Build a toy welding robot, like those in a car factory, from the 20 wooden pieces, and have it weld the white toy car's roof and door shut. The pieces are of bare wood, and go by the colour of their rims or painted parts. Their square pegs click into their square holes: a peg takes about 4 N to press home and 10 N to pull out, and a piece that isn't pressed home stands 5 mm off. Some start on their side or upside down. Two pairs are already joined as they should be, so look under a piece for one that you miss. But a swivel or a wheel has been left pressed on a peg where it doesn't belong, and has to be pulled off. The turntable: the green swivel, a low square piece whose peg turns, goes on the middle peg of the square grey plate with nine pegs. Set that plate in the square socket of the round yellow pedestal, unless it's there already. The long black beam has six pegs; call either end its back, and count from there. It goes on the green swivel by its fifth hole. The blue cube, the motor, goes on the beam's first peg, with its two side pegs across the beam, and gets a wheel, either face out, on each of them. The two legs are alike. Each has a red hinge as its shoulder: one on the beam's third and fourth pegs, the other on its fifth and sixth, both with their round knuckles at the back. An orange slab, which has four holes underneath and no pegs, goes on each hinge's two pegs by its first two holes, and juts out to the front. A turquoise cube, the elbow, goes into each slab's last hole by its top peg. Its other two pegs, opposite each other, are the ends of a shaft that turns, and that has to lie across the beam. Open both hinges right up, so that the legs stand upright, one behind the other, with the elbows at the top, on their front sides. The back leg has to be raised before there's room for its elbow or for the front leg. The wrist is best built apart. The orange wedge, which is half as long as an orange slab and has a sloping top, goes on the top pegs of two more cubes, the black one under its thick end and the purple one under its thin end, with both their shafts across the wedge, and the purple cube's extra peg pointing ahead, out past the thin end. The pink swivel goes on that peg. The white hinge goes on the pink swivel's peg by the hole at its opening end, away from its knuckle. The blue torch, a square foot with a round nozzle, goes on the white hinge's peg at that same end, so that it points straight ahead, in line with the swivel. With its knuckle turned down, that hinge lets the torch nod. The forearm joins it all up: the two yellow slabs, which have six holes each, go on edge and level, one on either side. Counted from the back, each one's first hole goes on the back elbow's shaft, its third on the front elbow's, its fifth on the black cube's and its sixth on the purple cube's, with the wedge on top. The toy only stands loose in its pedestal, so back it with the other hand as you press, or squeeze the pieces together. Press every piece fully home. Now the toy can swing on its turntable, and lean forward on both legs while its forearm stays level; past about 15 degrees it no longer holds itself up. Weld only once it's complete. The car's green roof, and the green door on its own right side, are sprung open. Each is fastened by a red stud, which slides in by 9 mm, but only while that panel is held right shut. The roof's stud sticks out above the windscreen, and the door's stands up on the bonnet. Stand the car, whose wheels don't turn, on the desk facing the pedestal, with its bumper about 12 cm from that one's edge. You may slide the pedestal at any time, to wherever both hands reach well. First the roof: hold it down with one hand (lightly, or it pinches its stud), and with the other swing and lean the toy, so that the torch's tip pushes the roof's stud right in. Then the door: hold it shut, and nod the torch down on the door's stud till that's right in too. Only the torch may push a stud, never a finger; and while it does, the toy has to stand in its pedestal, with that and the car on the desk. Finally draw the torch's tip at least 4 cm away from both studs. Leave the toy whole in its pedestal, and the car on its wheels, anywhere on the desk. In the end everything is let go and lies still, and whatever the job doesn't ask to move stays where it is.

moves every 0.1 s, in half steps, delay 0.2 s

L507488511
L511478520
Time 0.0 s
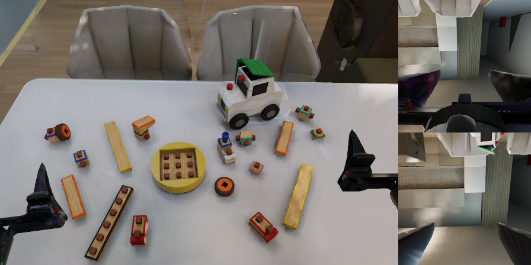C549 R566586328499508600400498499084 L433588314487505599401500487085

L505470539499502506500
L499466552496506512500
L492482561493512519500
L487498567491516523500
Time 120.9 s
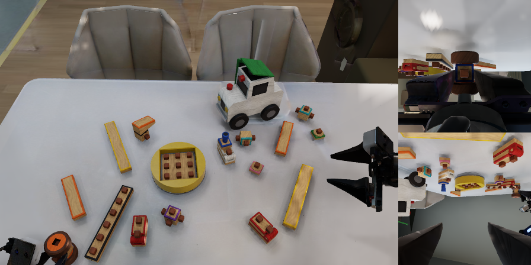C549 R567633343416542534462499408062 L423668311525550583404500529031

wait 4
L500484500
L500466500
L502468502495494495490
L504482501485488490490
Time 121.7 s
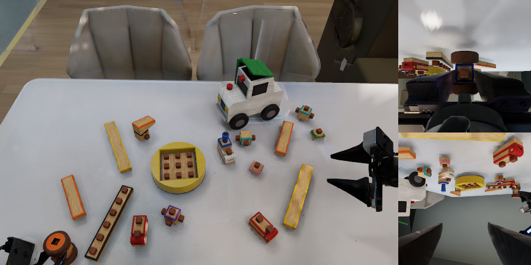C549 R567633343416542534462499408062 L422666311525551582404500529031

L506488501476482487490
L504490501472476484490
L506492499470474482490
L506492499468472480490
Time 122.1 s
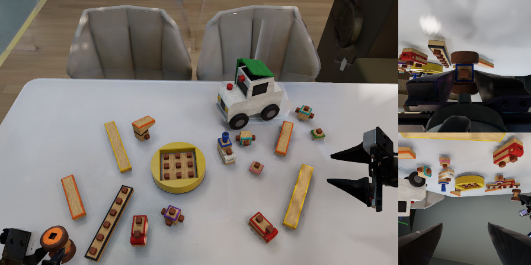C549 R567633343416542534462499408062 L423661312521558579403508521031

L510492499468472480490
L510496497466470479490
L511498495466470479490
L513498496466470479490
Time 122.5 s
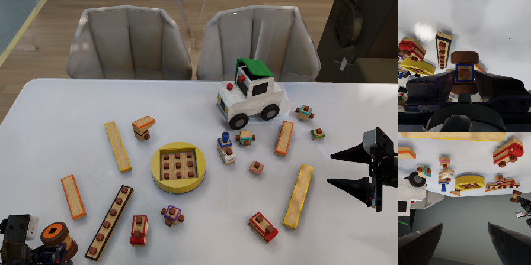C549 R567633343416542534462499408062 L425659312516570569402520503031

L513498496466472479490
L512498498466472479490
L513498496464472481490
L513498496466472481490
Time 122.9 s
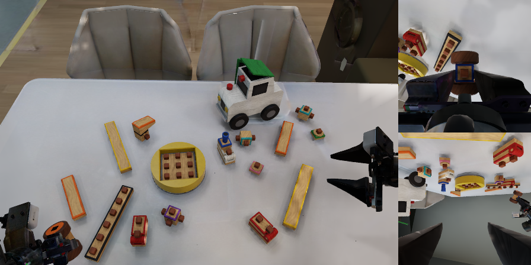C549 R567633343416542534462499408062 L427658312515581556407530481031

L513498496466472481490
L513496496466472481490
L512496498466472483490
L512496498466472483490
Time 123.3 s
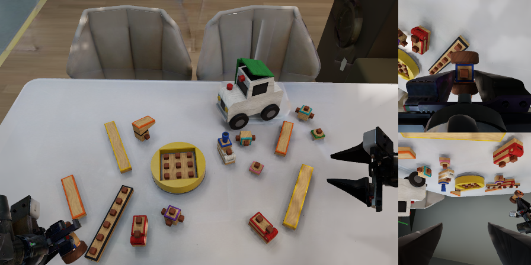C549 R567633343416542534462499408062 L430657312517589542414534462031

L514496498468472484490
L514496498468472484490
L514498498466474483490
L512498498466474483490
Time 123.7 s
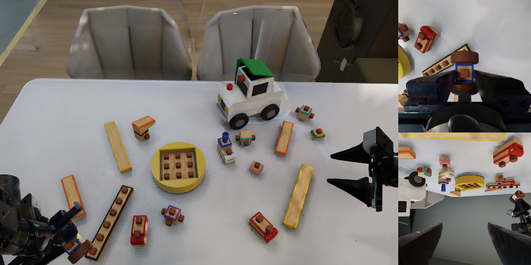C549 R567633343416542534462499408062 L433656312522594524428533439031

L514496498466474483490
L518496498466474481490
L520498499468474482490
L519500496466472483490
